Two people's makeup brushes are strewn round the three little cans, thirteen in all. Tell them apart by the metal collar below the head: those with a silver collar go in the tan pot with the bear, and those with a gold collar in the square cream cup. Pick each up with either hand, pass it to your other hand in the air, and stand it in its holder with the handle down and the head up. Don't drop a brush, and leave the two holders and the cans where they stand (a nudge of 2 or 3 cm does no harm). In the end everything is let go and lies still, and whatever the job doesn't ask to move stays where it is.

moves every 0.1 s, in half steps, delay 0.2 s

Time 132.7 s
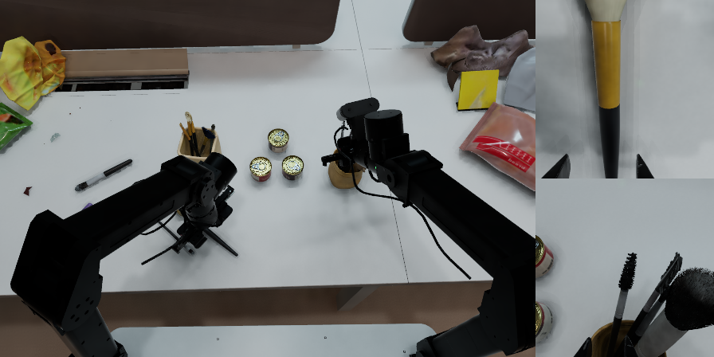C563 R540682368478570568596503528018 L466709324499600498563502578036

L502514504
L502508501
L500504500503500500463
L500504500503500500463
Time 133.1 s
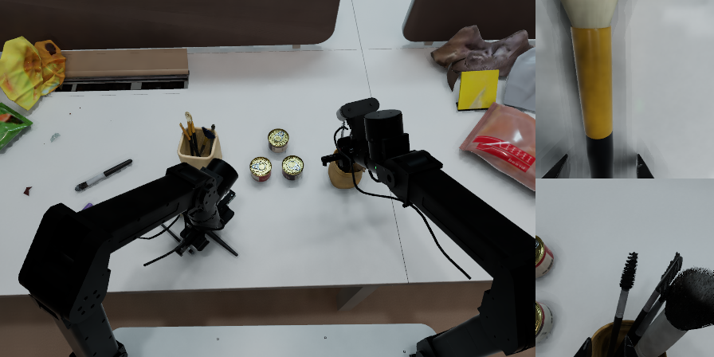C563 R540682368478570568596503528018 L466712324500600499563501578036

L500504497500500500477
L503504500500500500488
L503506500500500500488
L503504500500500500488
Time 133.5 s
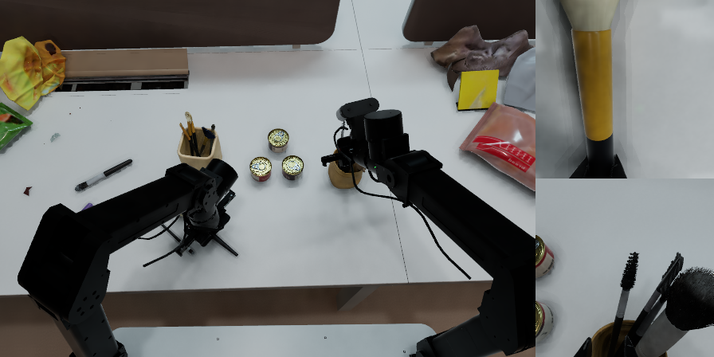C563 R540682368478570568596503528018 L466712324500600500563500578012

R505488485 L503490500
R509478471 L501476498
R520456440 L500436497
R526444417 L500400497
R521464439 L501424496
R509492474 L498468490
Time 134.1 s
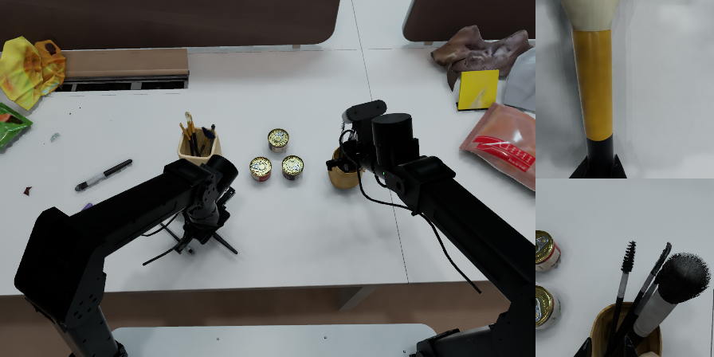C563 R542674359477568570596503528018 L467703326500600501563499577012

R504514493493500499500 L495496490
R502512494 L497496495
R501508496 L498496496
R501506498 L500496497
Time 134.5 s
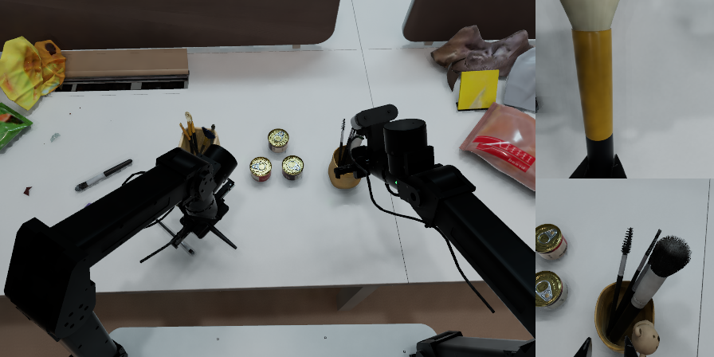C563 R543672356477569569596503528018 L466699325500600500564500577012

R501506498 L500496497
R501504498
hold
hold
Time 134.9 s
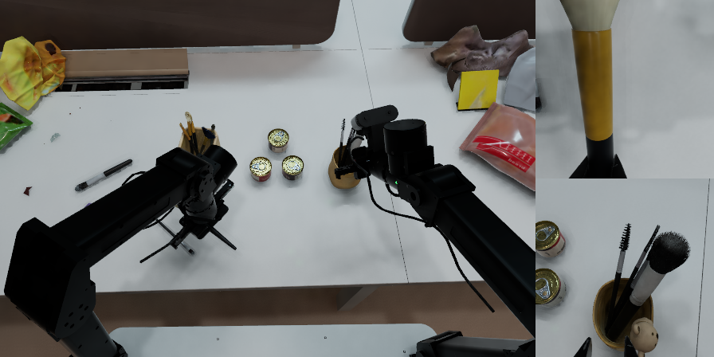C563 R544672356478569569596503528018 L466699324499600500563501577012

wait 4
R473500498494496510529 L505476507507514492490
R446498498486490522529 L511452515512528486490
R428496498482486530518 L513438522516538482490
R428494498481486531500 L512440520516542482490
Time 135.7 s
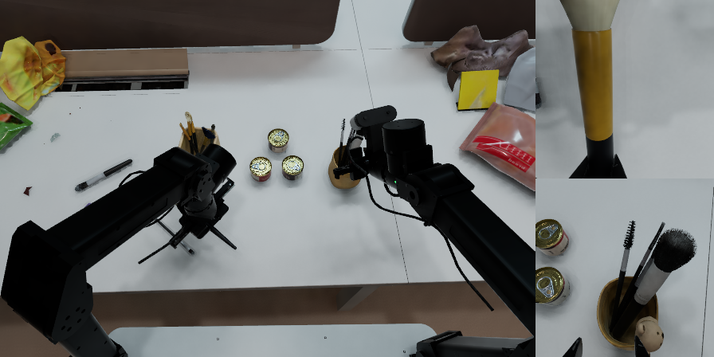C563 R540673355472571565595510530044 L467695325504600503568495573012

R427494496481486531500 L511442518514542483490
R427494496481486531500 L514442520514542483490
R426492494481484531500 L517448523514544483490
R426492497480484533500 L519454524516544482490
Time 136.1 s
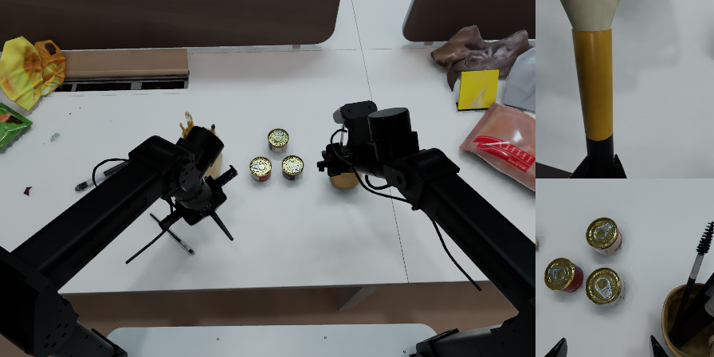C563 R528673355456571555589529534046 L469685328516598509580482557012

R426490497480486533500 L521464528516544482490
R426490494481486531500 L524470531517542480490
R425488496483486533500 L525480532518542482490
R425486499484484534500 L527490533518544482490
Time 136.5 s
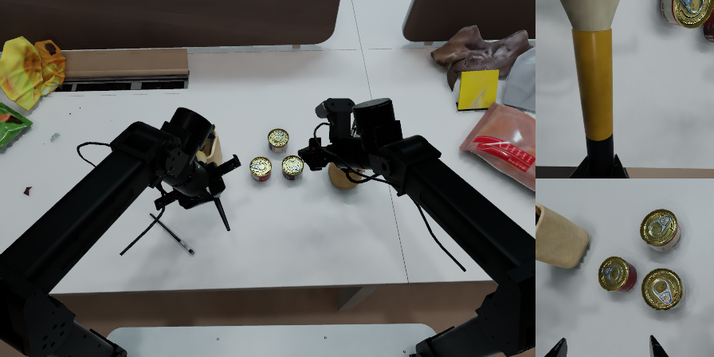C563 R514673355436567539577553536046 L473675333531594512589466530012

R430486498484484534500 L527496533517544480490
R433486498484484534500 L525500532518544479490
R440486499484486534500 L522502529518544479490
R443488499483486535500 L522502527520544480490
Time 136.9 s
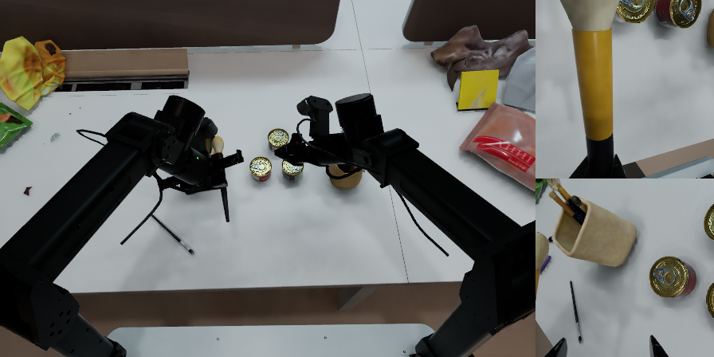C563 R503672354423558527564569534046 L476675338543589511589456507012

R449490498481484534500 L522502524520544480490
R453490499484484534500 L520502523520544477490
R459490499484484534500 L517502520520542477490
R462490499484484534500 L517504517520542477490
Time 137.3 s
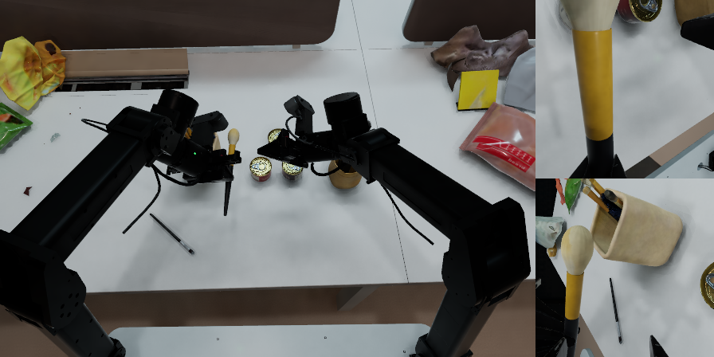C563 R493673354411544514546584528046 L479676341556583506582446482012

R466492497492488522500 L515502516517538480490
R470492498498494511500 L517502514516532482490
R472490499503498505500 L509500508510520488490
R474494499 L506498505507510492490
